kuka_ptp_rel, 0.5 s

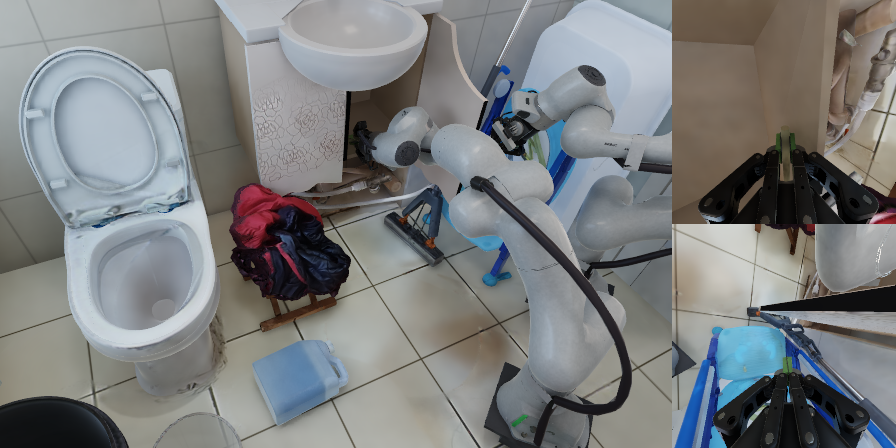R joints -4 -68 -8 -167 -11 129 -74, 335 -292 491, 49 -9 -87, 81 -31 49, 0. L joints -19 44 -26 -71 -108 190 -144, 753 -231 404, 71 -54 -46, -35 30 -89, 14. Camera 221 913 1295, 32 -62 -72, -87 -49 4

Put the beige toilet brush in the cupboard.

L: PTP_REL {A1 -0.24, A2 -0.15, A3 0.31, A4 -0.10, A5 -0.21, A6 -0.06, A7 0.07}
L: GRIP(30.3)
